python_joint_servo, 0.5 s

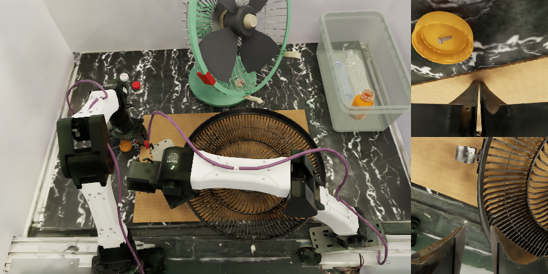R joints 77 130 130 -81 20 55, 131 128 132, 37 6 -93, 34 -94 8, 28. L joints -1 120 87 -58 6 -65, 371 252 15, -2 -9 -100, 90 -43 2, 0. Camera -171 63 942, 50 -1 -86, -11 -99 -5
right.servo_j([1.348, 2.263, 2.267, -1.419, 0.345, 0.959])
right.gripper.move(0.028)
left.servo_j([-0.023, 2.102, 1.519, -1.009, 0.101, -1.136])
left.gripper.move(0.000)

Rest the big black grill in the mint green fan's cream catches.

right.servo_j([1.346, 2.275, 2.240, -1.401, 0.344, 0.956])
left.servo_j([-0.014, 2.133, 1.495, -1.030, 0.080, -1.145])
